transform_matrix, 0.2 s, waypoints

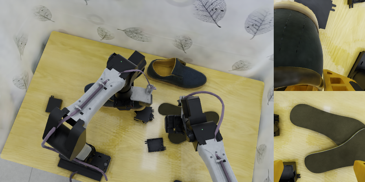R 239 -87 111, 26 16 -95, 37 -93 -5, 87. L 224 133 141, -22 -11 -97, -93 -28 24, 6. Camera 29 23 1051, 27 9 -96, 32 -95 0
right matrix: 0.891 0.369 0.264 0.239 0.337 -0.928 0.159 -0.087 0.304 -0.053 -0.951 0.111; gripper: 0.087
left matrix: 0.299 -0.928 -0.220 0.224 -0.953 -0.281 -0.111 0.133 0.041 0.243 -0.969 0.141; gripper: 0.006

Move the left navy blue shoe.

right matrix: 0.856 0.431 0.286 0.240 0.405 -0.902 0.149 -0.105 0.322 -0.011 -0.947 0.118; gripper: 0.088
left matrix: 0.293 -0.929 -0.224 0.210 -0.951 -0.261 -0.165 0.120 0.095 0.261 -0.961 0.145; gripper: 0.000
